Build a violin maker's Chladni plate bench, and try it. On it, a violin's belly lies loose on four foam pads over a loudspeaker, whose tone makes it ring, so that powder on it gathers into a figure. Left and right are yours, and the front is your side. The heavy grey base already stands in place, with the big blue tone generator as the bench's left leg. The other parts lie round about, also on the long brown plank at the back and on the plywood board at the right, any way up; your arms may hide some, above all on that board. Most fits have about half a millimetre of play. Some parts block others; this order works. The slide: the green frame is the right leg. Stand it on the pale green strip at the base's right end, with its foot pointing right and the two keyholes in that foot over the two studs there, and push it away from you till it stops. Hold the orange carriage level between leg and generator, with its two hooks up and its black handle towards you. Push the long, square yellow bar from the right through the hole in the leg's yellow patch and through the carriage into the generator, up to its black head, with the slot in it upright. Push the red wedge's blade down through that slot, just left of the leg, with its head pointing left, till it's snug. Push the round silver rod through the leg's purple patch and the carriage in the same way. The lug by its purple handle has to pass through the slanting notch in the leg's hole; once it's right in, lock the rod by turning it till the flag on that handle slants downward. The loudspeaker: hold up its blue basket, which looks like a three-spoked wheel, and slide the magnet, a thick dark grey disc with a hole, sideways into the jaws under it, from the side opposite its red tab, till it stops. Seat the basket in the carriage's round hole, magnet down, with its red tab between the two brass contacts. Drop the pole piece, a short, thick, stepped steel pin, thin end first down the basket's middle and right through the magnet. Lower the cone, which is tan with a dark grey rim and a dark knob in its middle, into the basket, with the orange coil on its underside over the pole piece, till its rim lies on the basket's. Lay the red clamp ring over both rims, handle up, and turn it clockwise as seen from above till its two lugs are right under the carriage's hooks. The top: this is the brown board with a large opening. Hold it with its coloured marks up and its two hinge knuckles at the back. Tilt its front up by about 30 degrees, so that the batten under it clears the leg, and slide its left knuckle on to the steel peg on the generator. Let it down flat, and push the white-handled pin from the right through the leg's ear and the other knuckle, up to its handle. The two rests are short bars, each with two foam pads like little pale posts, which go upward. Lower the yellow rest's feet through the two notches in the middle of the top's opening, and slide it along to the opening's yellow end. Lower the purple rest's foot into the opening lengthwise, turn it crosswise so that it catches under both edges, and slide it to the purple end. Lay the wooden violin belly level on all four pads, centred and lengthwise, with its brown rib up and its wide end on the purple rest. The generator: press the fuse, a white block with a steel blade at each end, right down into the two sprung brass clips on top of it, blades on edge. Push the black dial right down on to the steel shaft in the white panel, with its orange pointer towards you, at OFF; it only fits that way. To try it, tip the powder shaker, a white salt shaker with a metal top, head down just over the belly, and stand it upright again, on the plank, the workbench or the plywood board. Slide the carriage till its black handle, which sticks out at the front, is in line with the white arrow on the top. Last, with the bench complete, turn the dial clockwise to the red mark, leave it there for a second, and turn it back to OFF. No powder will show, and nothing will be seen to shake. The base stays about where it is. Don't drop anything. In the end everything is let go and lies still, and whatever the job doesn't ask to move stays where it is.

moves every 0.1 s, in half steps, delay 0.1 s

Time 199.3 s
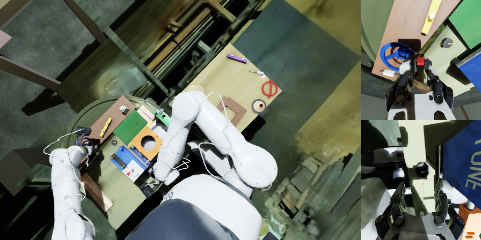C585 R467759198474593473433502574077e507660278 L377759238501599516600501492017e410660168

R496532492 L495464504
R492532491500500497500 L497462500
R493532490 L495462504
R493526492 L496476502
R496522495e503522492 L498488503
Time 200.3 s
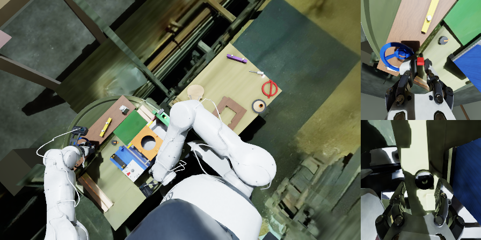C585 R464771195475593473433504574077e505670272 L376752238501599516600501492017e407655165

R495512496 L496494502
R498508499500500500460 L497496500
R500502500500500500460 L499496502
R502500501500500500460 L499496502
R502500501500500500460 L499496502
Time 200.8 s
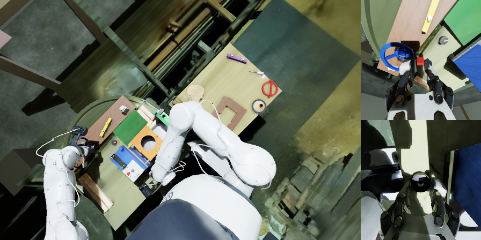C585 R464773194475593473433504574048e505671271 L376751238501599516600501492017e407655164

R502500501500500500460 L499496502
R502500501500500500460 L499496502
hold
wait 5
R500472500 L512486501511512506490
R500442500 L525472504521522509490
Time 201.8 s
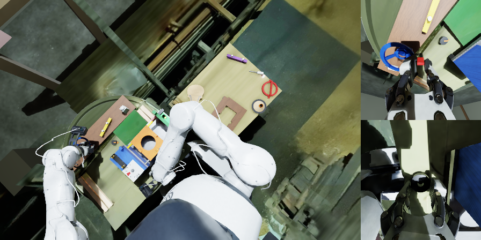C585 R464772194475593473433504574048e505671272 L376750239500598518600502491017e407654163

R493450500 L523480500515516504490
R496448505493502510490 L523484500513514502490
R506436509488502516490 L523480503518518506490
R506436509488500516490 L523480500516518505490
R507434510487500518490e556488548 L524480501516518505490
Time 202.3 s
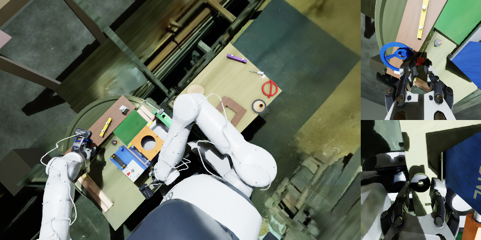C585 R466757195468589467433503574048e512664280 L382744239498594534596511475017e402649150

R508428513481502521490e572490555 L526478502518520506490
R509436512481504518490 L523480500516516505490
R508438516483502519490 L524480501518516506490
R508432519483502522490 L526478502521520506490
R510442520485502519490 L524482501518518503490
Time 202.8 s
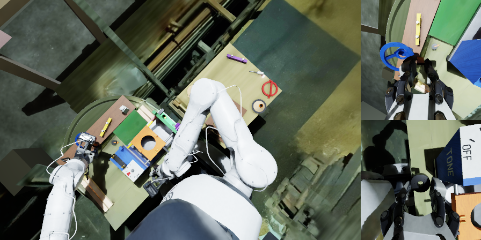C585 R467742198454577456433503575048e526660291 L387739241499587549591521464017e401647141

R507440520484500518490e583490530 L523482500516518505490
R505434526481502521490e595492527 L527480501518520506490
R498442526483504519490 L524484501516516505490e503510467
R499446527484504518490 L524484501516516505490e503512467
R495440534483502522490 L530482500519520505490
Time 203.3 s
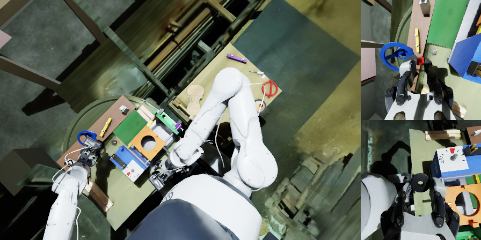C585 R469726204440558445434503575048e548657297 L393733242504578563581534453017e401647132

R496448532485502519490 L526486499518516503490
R492452537485504519490 L523486500516516505490
R488444539481502521490 L528484499518520506490
R488454539485504516490 L526488499515516504490
R483458545487504518490e552506492 L524492498515516504490
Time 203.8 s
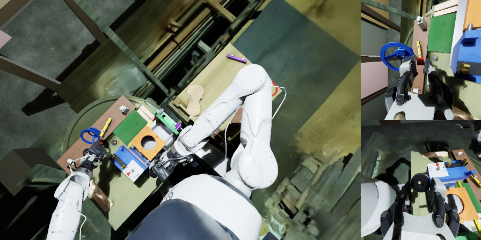C585 R468713211432539438434503575048e564654298 L399728242511568573572545447017e402648127

R481450548483502522490e550508490 L527488501519520505490
R478458549485504519490 L524490498515516504490
R478462549485504519490 L524492498515516504490
R476456552484504521490 L528488499518518506490
R474462553485504519490 L524492498516516505490
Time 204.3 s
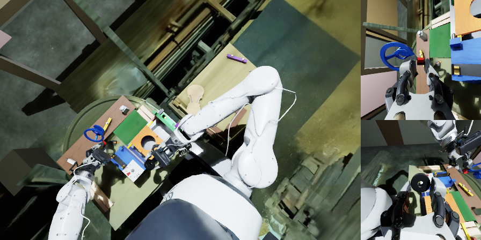C585 R463700223426514435434502575048e572655296 L405723243521555581559559445017e403649124

R472464554485502519490 L524494498515516504490
R469464557485502519490 L524494498516518505490
R468464556485502519490 L522494497516518505490
R468464556484502518490 L521494499516516505490
R466464557483502519490e482522501 L523494500516516505490
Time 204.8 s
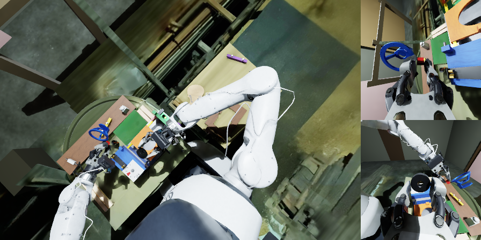C585 R456690236424491435435502576048e570656296 L411719244531542585547571447017e403650123

R466464557484504521490e477524500 L526494499516518505490
R479482534492502511490 L516500499509512502490
R479482534492500511490 L514502498508510503490
R471468548487502518490 L520496500514514505490
R462466559485504519490 L527496501516518505490
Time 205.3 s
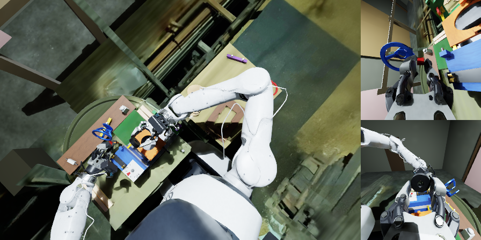C585 R450683248426472439436502576048e565660297 L415717244540533585537579452017e403652124

R475480536492502511490 L517500501509512502490e502518504
R490494513 L520500500512514504490e502520507
L529490502522522507490
L537492501525526507490
L536492502527526508490
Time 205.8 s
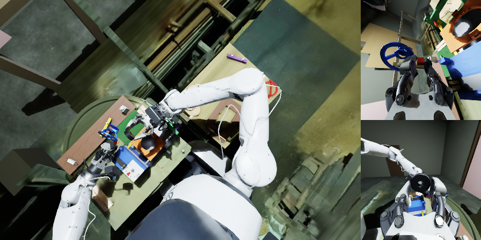C585 R447681252427467440436502577048e562661297 L421715244552523582526588459017e403656127

L534494501526526509490
L533496503524526508490
L535496504524526508490
L535496504526526509490
L522498501515516504490
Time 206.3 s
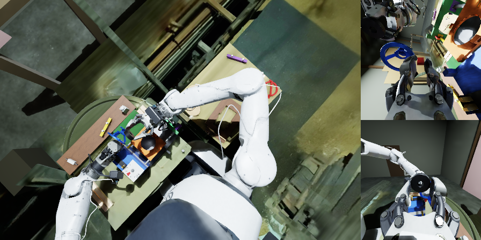C585 R447680252427466440436502577048e562661297 L430712245569509572510597478017e403660135

L516500502512514504490
L520498500516516505490
L523500503516516505490
L514504501508510503490
L512502501506508502490
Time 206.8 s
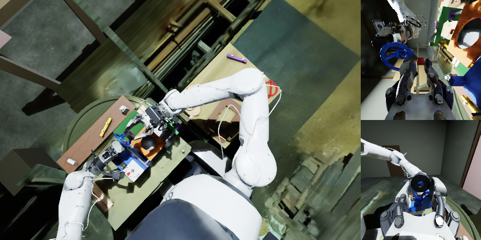C585 R447680252427466440436502577048e562661297 L435710245578503562504599490017e405664142

L513500500508510503490
L516500499510510503490
L516500499510510503490
L517500501509512504490
L512502501506508502490
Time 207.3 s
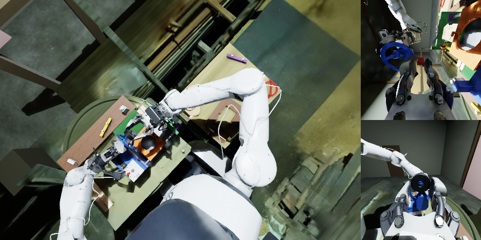C585 R447680252427466440436502577048e562661297 L439710245584501555500600499017e405666146

L504502501
hold
hold
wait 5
R500506497499498502490
R501510496
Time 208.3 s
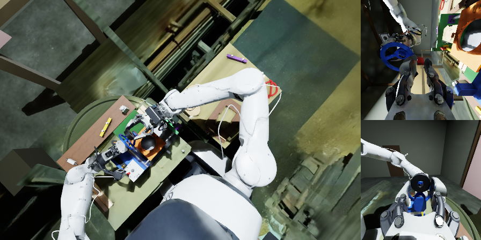C585 R447680252428466440436501577048e561661297 L439710245584500554500600500017e406666147

R502514494499498502490
R501508496
R500506497
hold
hold
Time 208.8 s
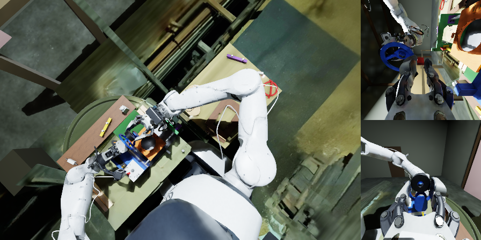C585 R447682251429465440435501576048e560662297 L439710245584500554500600500017e406666147

R502508501
R502514501
R500512500
R500512500
R500512500
R501514498
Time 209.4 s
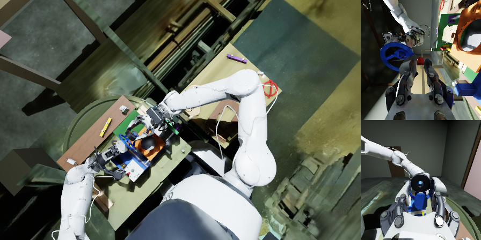C585 R447684252429465440435501576048e559663297 L439710245584500554500600500017e406666147

R501514498
R500510500
R500506500
hold
hold
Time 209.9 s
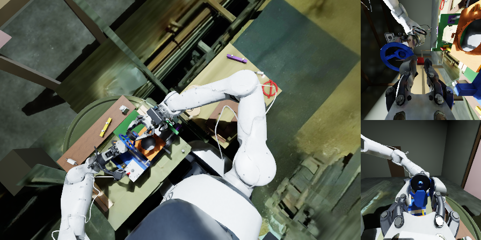C585 R448686251429465440435501576048e559665296 L439710245584500554500600500017e406666147

R500514500
R500524500
R498530499
R498528499
R501520498
R501516498
